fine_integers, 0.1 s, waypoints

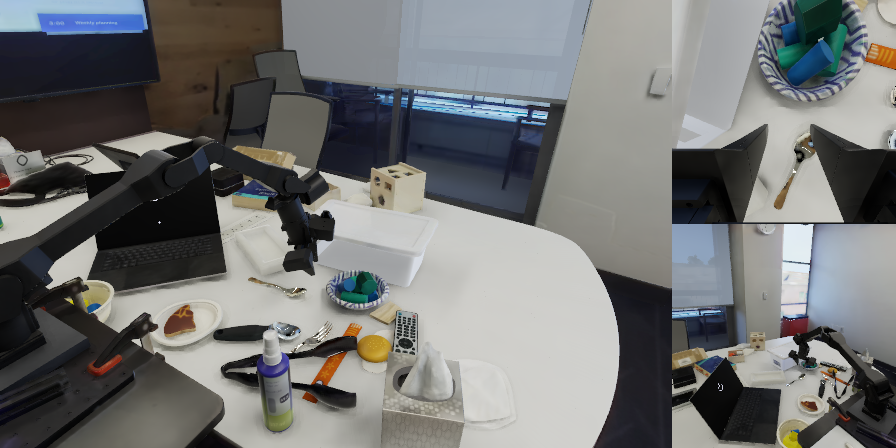R 548 -160 76, 22 -21 -95, -90 -41 -12, 48. Camera -146 -633 616, 77 45 -45, 51 -86 0
54826,-15984,7628,25557,-16704,4697,4808

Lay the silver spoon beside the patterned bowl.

51805,-10292,7346,23255,-19859,2326,4894
